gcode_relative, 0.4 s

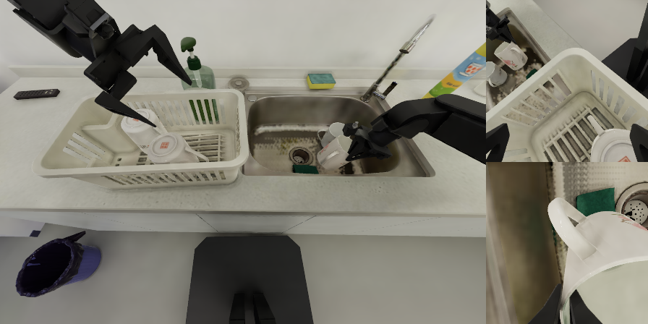R 483 -330 -19, -9 32 -94, 98 -13 -14, 6. L 459 155 230, -32 -72 -62, -78 57 -26, 100. Base. Camera 220 24 413, 51 -1 -86, -2 -100 0

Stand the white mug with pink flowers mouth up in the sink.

T1 G91 G1 X5.9 Y-35.2 Z-41.2 A-10.3 B-1.2 C-1.2 S0.0
T2 G91 G1 X-3.3 Y14.3 Z-9.2 A6.8 B-0.2 C-1.0 S100.0
